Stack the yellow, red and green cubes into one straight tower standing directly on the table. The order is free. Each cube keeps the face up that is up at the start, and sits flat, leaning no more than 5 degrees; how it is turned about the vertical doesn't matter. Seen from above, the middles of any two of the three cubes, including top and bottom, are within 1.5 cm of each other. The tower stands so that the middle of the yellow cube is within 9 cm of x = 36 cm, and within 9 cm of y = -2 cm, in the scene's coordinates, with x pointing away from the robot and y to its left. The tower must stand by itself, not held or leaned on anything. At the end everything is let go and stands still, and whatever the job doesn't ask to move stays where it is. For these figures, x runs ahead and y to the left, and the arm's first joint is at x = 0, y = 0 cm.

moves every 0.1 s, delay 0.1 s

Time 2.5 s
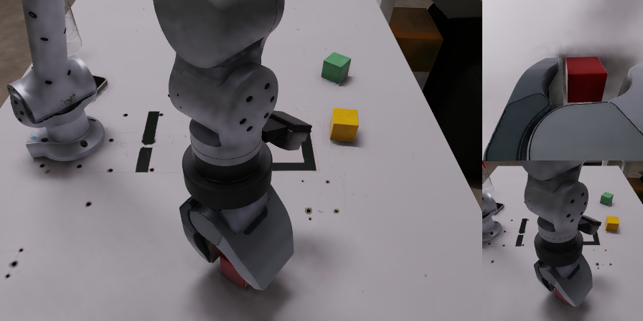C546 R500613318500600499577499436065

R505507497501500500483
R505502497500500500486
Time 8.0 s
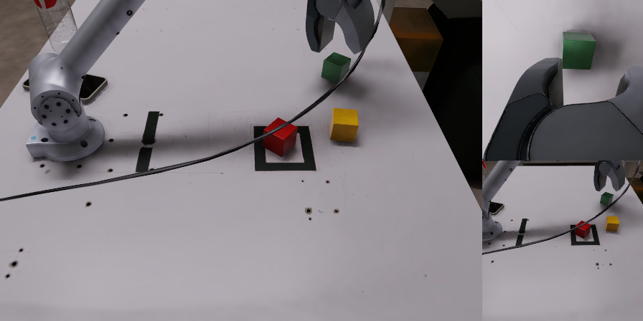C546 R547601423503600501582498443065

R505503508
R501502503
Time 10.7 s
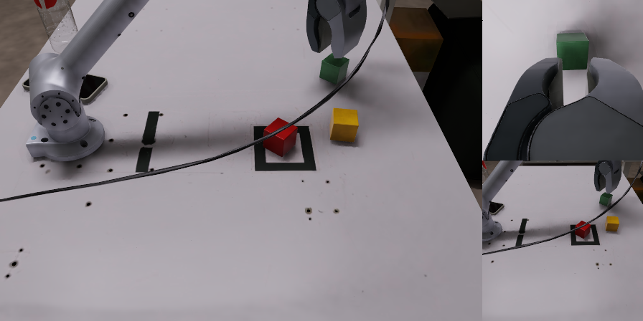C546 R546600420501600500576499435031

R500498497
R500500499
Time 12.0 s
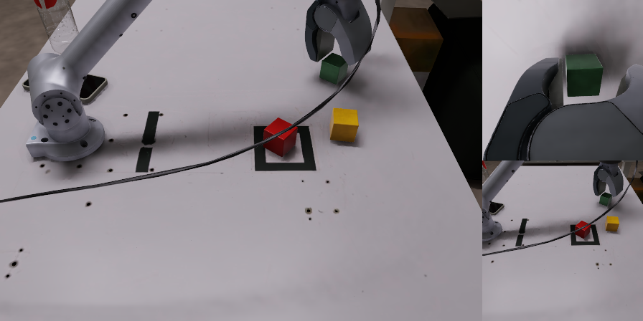C546 R548610426502600500576499435066

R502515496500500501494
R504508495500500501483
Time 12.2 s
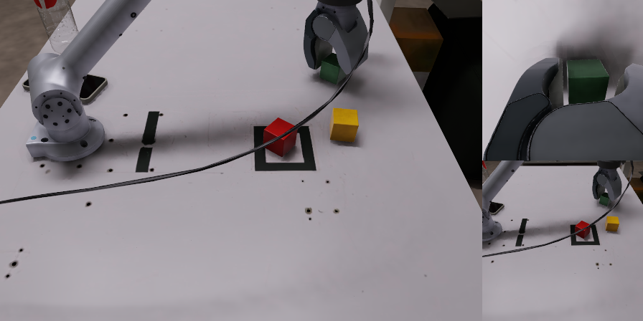C546 R548614426501600500576499435062

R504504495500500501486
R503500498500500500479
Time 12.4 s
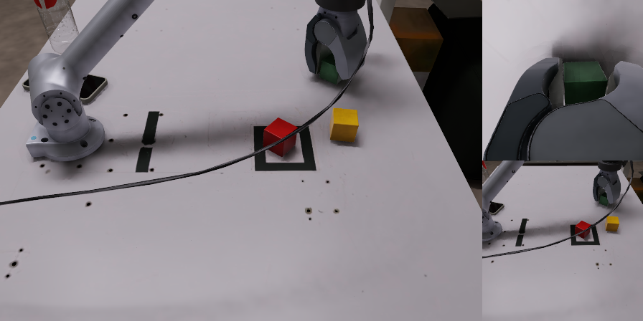C546 R548615425500600500576500435051

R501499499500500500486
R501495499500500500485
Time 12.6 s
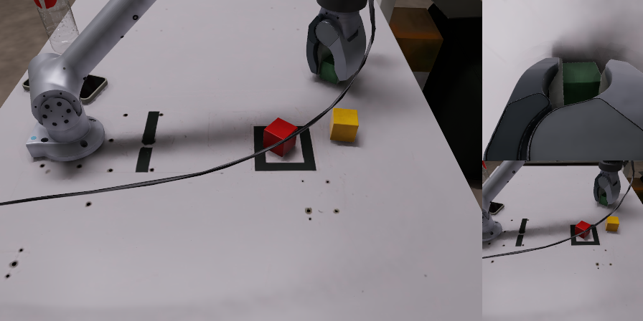C546 R549615424500600500576500435046

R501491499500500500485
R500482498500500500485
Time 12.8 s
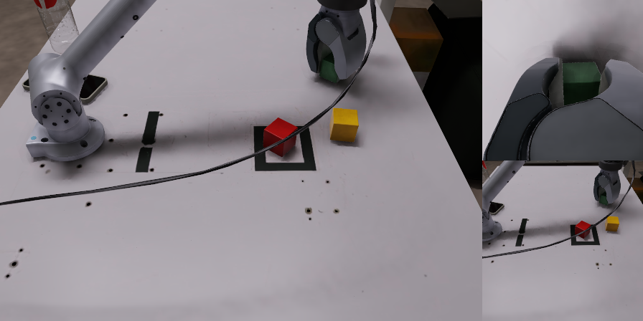C546 R548614424500600500576500435046

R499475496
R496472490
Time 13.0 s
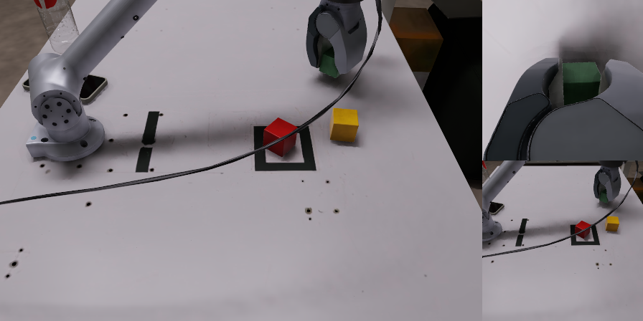C546 R548610424500600500576500435046

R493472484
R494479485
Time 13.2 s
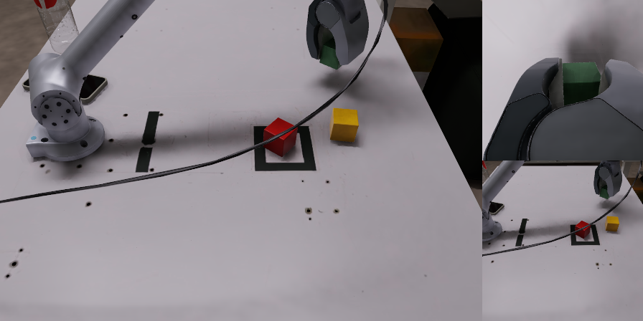C546 R547604422500600500576500435046

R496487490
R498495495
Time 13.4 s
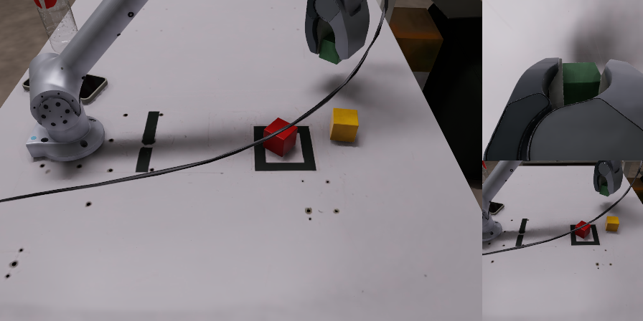C546 R546600419500600500576500435046

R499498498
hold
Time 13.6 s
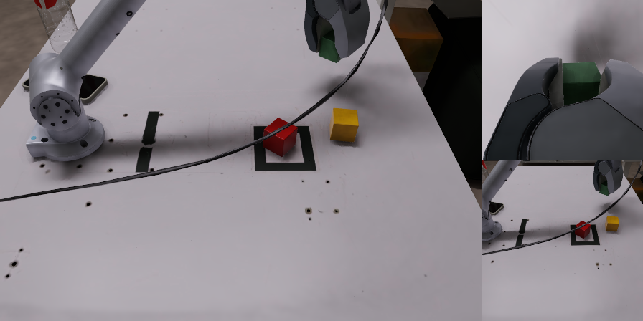C546 R545599419500600500576500435046

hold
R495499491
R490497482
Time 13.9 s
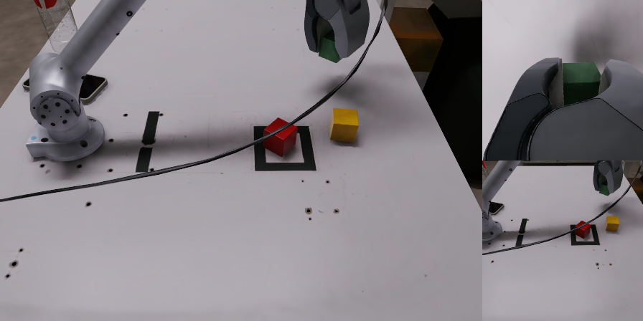C546 R545599418500600500576500435046

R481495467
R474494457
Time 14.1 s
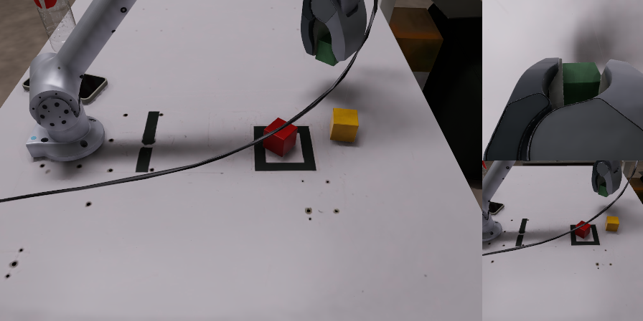C546 R542599414500600500576500435046

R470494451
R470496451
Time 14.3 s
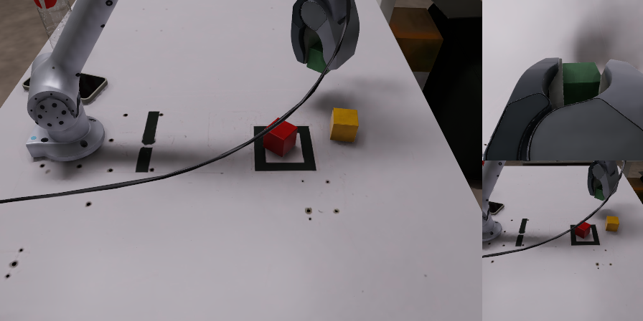C546 R537598405500600500576500436046

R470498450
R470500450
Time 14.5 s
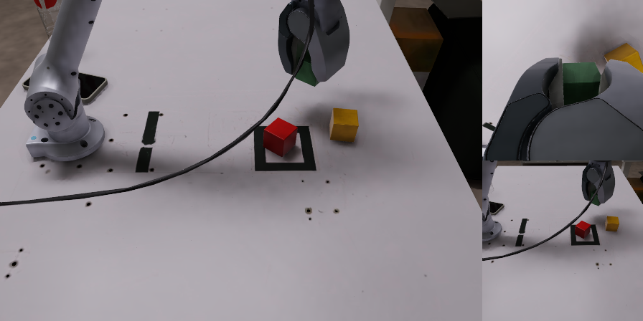C546 R530597395500600500577500436046

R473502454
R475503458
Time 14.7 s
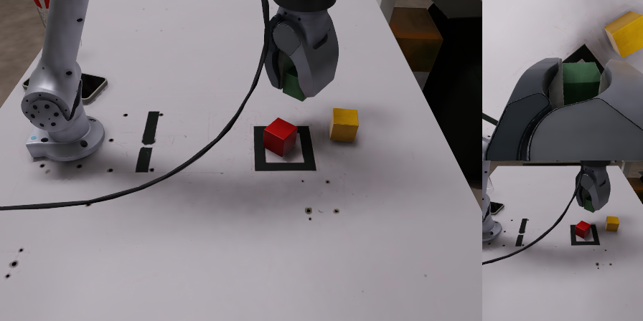C546 R524597385500600500577500436046

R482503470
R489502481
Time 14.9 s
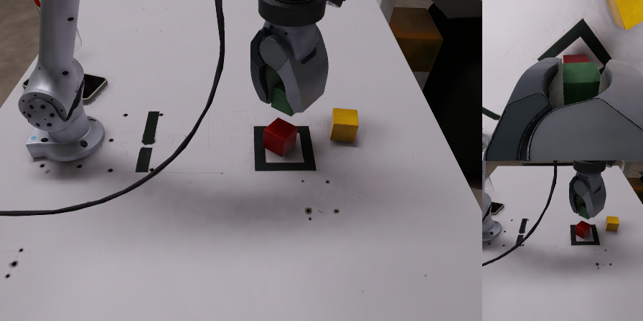C546 R520598378500600500576500435046

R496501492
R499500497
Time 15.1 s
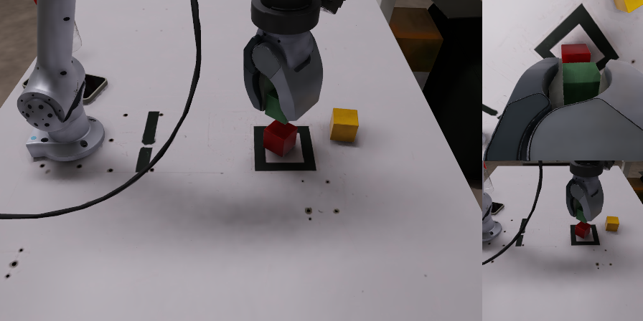C546 R518598375500600500576500435046

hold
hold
